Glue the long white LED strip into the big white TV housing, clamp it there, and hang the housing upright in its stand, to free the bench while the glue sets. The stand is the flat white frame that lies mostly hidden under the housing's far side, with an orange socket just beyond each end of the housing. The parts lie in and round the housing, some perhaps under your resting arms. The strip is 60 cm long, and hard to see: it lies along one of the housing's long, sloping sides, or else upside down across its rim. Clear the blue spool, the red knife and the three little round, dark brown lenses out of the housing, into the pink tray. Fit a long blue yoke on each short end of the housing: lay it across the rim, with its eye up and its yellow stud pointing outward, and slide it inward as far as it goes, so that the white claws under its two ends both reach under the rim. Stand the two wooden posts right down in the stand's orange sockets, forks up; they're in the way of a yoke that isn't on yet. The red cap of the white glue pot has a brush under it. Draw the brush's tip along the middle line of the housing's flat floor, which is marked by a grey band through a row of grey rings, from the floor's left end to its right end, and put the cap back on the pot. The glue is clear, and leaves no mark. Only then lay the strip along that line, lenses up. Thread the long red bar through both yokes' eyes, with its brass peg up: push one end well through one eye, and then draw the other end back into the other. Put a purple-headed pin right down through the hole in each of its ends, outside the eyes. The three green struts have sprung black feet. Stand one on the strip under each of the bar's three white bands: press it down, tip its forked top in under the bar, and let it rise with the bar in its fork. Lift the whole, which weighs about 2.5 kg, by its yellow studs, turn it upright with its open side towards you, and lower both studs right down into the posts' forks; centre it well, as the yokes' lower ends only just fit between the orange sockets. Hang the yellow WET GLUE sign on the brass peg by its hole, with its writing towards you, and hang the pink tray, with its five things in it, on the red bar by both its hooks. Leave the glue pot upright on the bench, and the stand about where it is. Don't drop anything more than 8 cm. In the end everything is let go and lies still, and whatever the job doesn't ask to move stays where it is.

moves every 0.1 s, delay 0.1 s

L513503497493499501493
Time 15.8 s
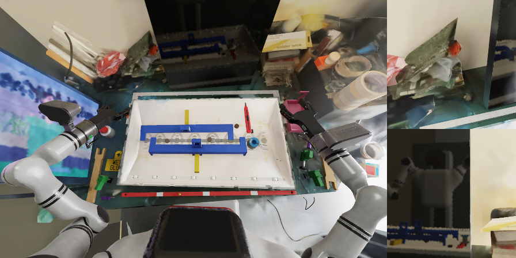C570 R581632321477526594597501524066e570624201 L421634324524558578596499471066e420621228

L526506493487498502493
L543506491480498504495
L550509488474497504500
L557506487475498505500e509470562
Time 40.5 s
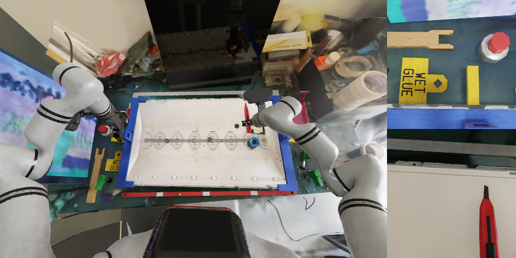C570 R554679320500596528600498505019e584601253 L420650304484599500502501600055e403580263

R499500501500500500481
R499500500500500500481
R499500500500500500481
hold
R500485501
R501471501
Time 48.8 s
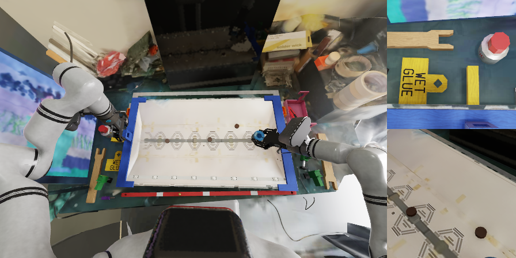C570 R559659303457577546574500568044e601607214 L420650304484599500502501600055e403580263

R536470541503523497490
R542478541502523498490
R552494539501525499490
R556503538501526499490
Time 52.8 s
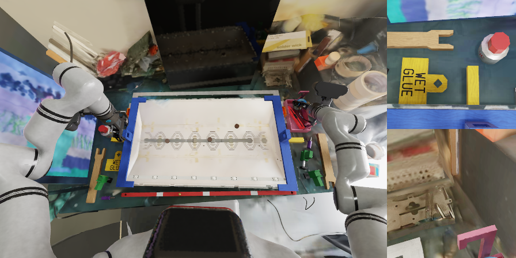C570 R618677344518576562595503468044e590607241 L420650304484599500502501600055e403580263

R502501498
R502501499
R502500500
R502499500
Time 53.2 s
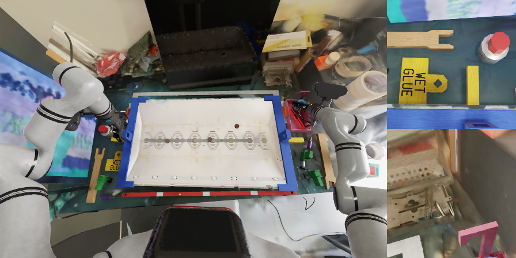C570 R618678343518577561595503468044e590607241 L420650304484599500502501600055e403580263

R502498501
R502498501
R502499501
R502499501
R502498501
R501498501
R501498501
R502498501
R502498501
R502498501
R502498501501500500514
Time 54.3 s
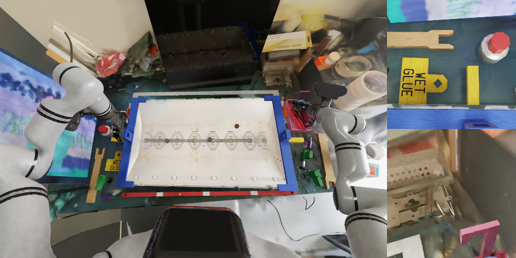C570 R618678343518577561595503468044e590607241 L420650304484599500502501600055e403580263

R502498501501500500510
R503498501501500499509
R503498501
R500488493
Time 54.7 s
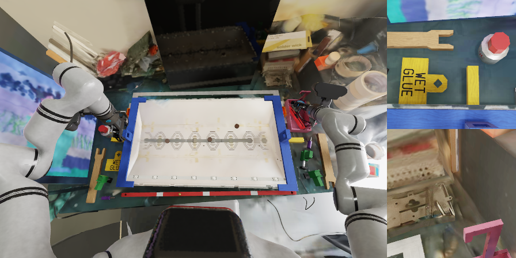C570 R618678343518577561595503468053e590608240 L420650304484599500502501600055e403580263

R497478484
R493473476498499499483
R490472472497498499483
R477473476494492498488
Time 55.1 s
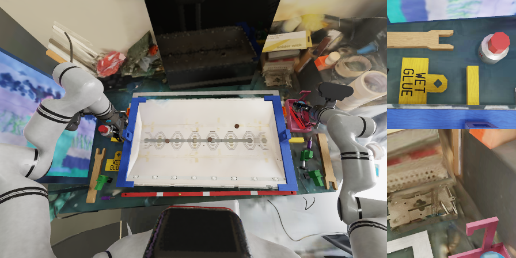C570 R614669337517577561595503469043e592609235 L420650304484599500502501600055e403580263

R467479478490488498500
R453483480487484497500
R447484480486482496500
R442490480485481497500
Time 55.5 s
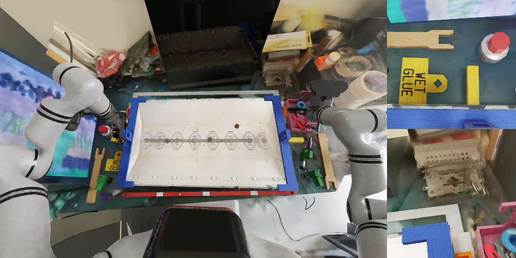C570 R595661326508587548599496491036e594605237 L420650304484599500502501600055e403580263

R443494480485481497500
R442496480485480497500
R441496480485480497500
R442498480486481497500e471491533
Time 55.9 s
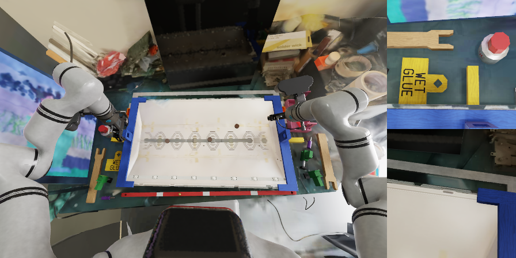C570 R574660318502595531599493515036e591601247 L420650304484599500502501600055e403580263

R443498481486481498500e467491531
R450499483488484498500
R457498487490487498500
R469499490492490499500
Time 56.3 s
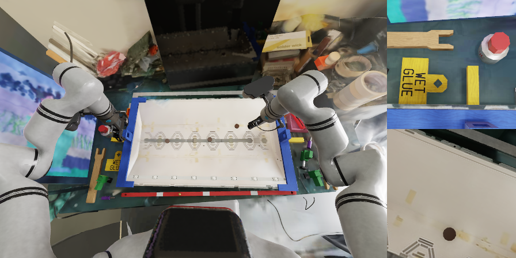C570 R552660309500599511591495541036e579597259 L420650304484599500502501600055e403580263

R477498493495492500500
R489499497498496500500
R496499500
hold
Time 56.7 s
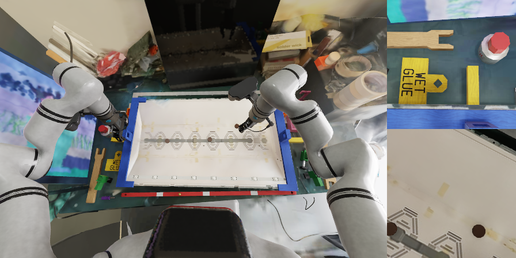C570 R546660307500600506588497548036e573595263 L420650304484599500502501600055e403580263

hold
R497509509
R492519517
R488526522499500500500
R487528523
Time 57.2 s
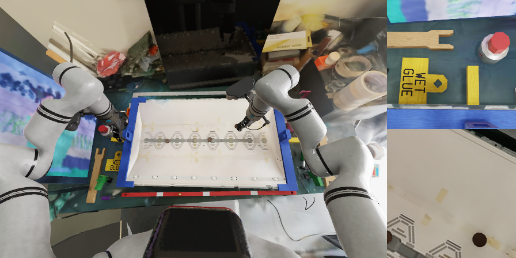C570 R544665311500600505588498548036e571595264 L420650304484599500502501600055e403580263

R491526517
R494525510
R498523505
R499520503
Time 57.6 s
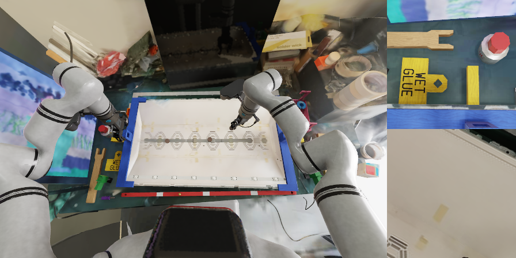C570 R541676317500600504588498548036e564594266 L420650304484599500502501600055e403580263

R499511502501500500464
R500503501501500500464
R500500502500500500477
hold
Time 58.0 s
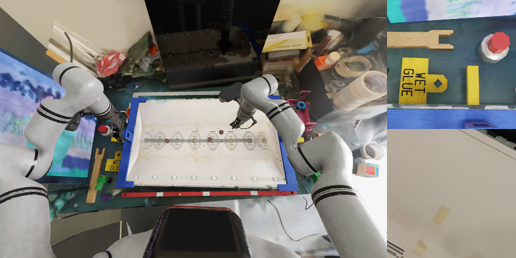C570 R541680317500600505588498548002e563595265 L420650304484599500502501600055e403580263

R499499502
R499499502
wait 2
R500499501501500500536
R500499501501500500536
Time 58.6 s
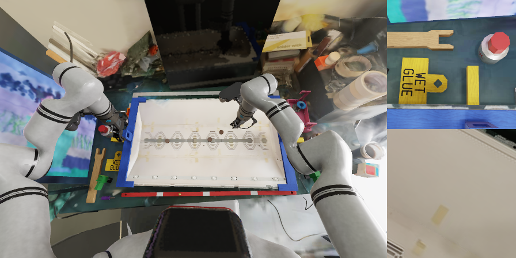C570 R541680317500600505588498548004e562595266 L420650304484599500502501600055e403580263

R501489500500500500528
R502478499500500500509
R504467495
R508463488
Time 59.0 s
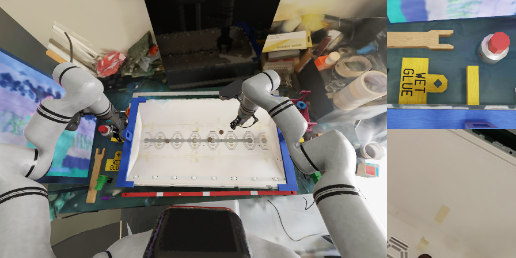C570 R541672316500600505587498548036e565594265 L420650304484599500502501600055e403580263

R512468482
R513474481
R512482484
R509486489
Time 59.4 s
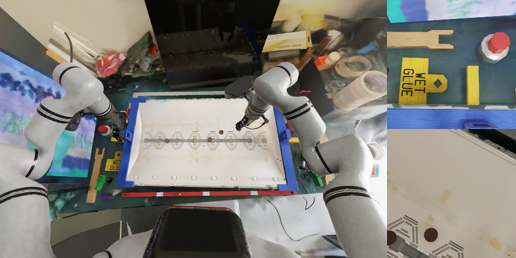C570 R545661309500600505587498548036e571594264 L420650304484599500502501600055e403580263

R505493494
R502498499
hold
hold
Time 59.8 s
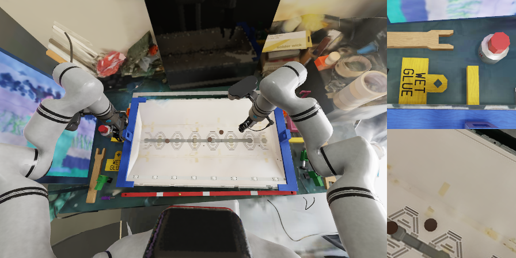C570 R546659308500600505588498548036e572594264 L420650304484599500502501600055e403580263

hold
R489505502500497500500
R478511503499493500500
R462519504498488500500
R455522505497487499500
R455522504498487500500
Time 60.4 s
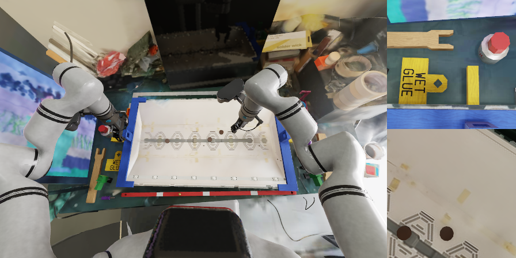C570 R534666309500600502580499559036e564594266 L420650304484599500502501600055e403580263

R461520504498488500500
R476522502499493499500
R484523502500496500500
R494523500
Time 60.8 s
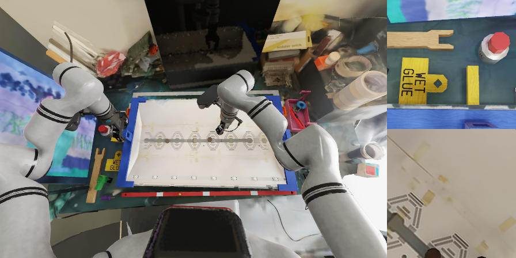C570 R523675310500600500573500568036e553592267 L420650304484599500502501600055e403580263

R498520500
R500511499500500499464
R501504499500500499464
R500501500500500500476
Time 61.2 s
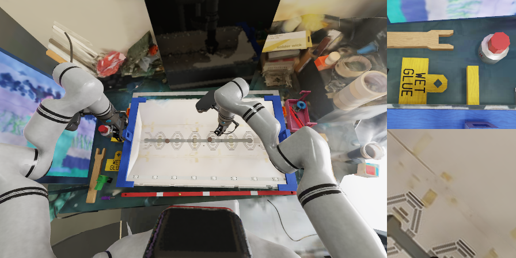C570 R522680310500600500573500568022e551593267 L420650304484599500502501600055e403580263

R500500500500500500480
R500500500500500500480
R500500500500500500480
R500487500
R501473500
R513466504502496499490
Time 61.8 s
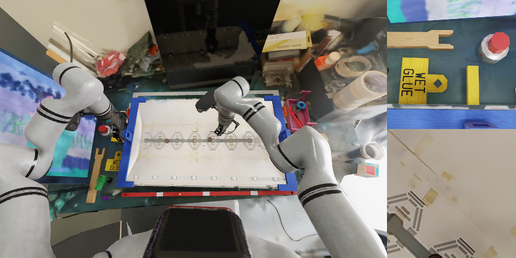C570 R522675310500600500573500568020e553592267 L420650304484599500502501600055e403580263

R527467506503493497490
R548472508504489494490
R561475509505486493490
R570483510505485492490
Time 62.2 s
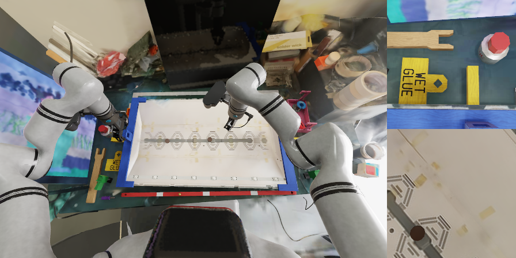C570 R538663313506600506560492580020e564590267 L420650304484599500502501600055e403580263

R572489510505485492490
R572495510505485492490
R572498510506485492490
R572501510506485492490
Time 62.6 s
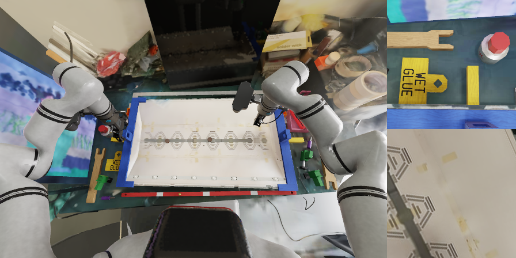C570 R565660317514598516537480591020e582590262 L420650304484599500502501600055e403580263

R572503510506485492490
R570510510506486492490
R568516509506486492490
R557520506504488494490
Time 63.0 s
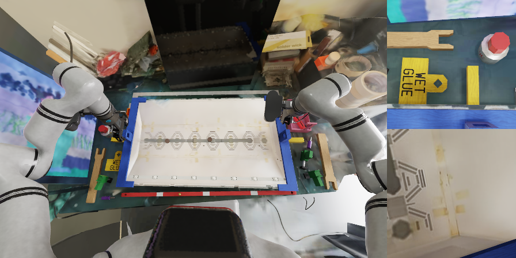C570 R592663322519594528512469594020e596590251 L420650304484599500502501600055e403580263

R549521504503491495490
R534516504503493496490
R525512502502495497490
R512506501
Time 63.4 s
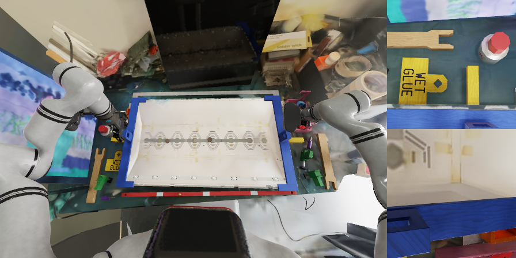C570 R607670324521592534499465594020e601591244 L420650304484599500502501600055e403580263

R505503499
hold
hold
hold
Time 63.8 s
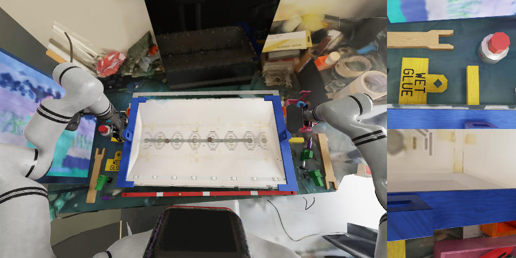C570 R608670324521591534499465594020e602592243 L420650304484599500502501600055e403580263

R500510500
R500519500
R499523499
R499523500
R499519500
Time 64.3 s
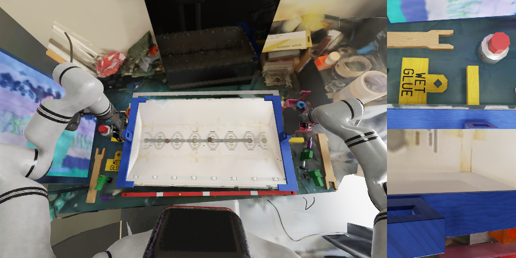C570 R608678324522591534499465594020e600594243 L420650304484599500502501600055e403580263

R498516500
R499509500
R499503500
hold
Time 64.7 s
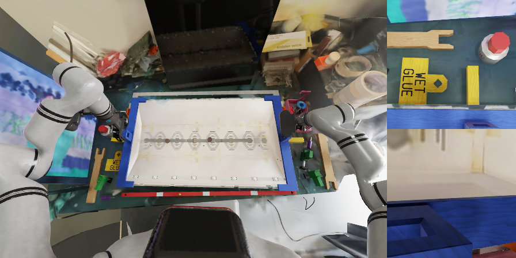C570 R608682324521591534499465594020e598596244 L420650304484599500502501600055e403580263

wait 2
R500500500500500500514
R500500500500500500510
R500500500500500500508
hold
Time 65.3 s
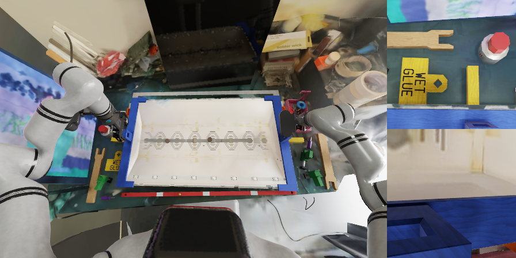C570 R608682324521591534499465594030e599596243 L420650304484599500502501600055e403580263

R497487495
R494474490
R490463490499500501506
R487460490498500501506
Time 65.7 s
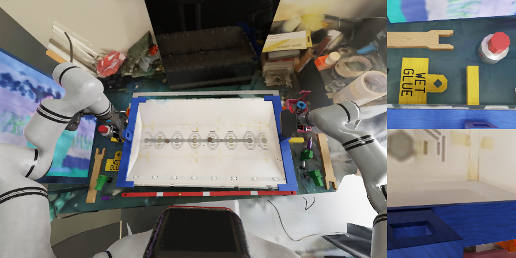C570 R605674321521592533499466594031e600593244 L420650304484599500502501600055e403580263

R474461501495499503500
R464466510492499504500
R448470513492499504500
R438475509492500504500
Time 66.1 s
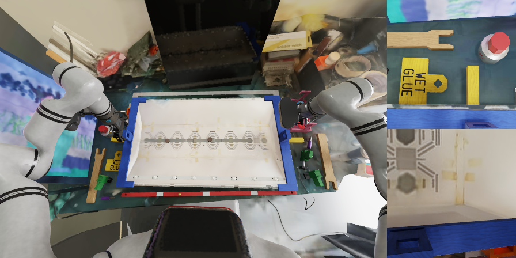C570 R595662322517595526500474596035e598587251 L420650304484599500502501600055e403580263

R431484500492500504500
R431490493493500504500
R432497484493499504500
R433500480493499504500
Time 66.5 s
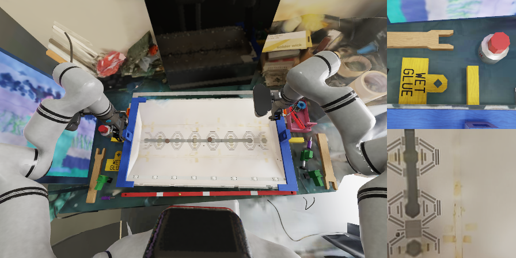C570 R565655320511598515503485599035e583583264 L420650304484599500502501600055e403580263

R434503477494498504500
R434504475494499504500
R437506473494499504500
R437506473494498505500
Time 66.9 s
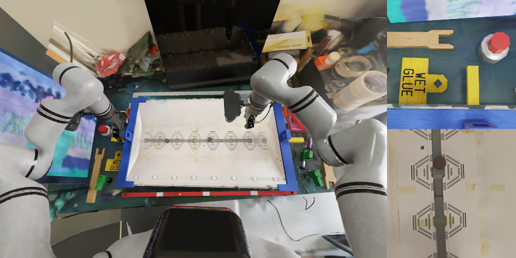C570 R543657312506600508504492600035e572585268 L420650304484599500502501600055e403580263

R447506475495499504500
R454505479496499503500
R467504484497499502500
R475503488498499502500
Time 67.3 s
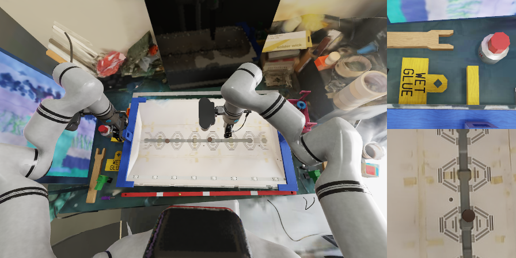C570 R523659304501600502503498600035e561587270 L420650304484599500502501600055e403580263

R488502494
R495501498
hold
hold
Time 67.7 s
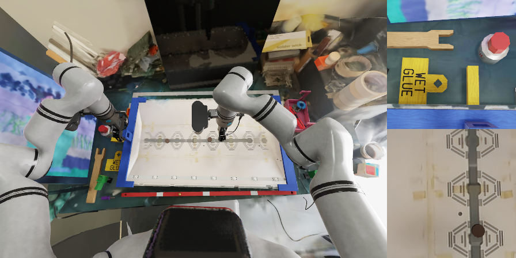C570 R518659302500600500502500600035e557588269 L420650304484599500502501600055e403580263

R491509500
R483520500
R477528499
R476530500
R482529499
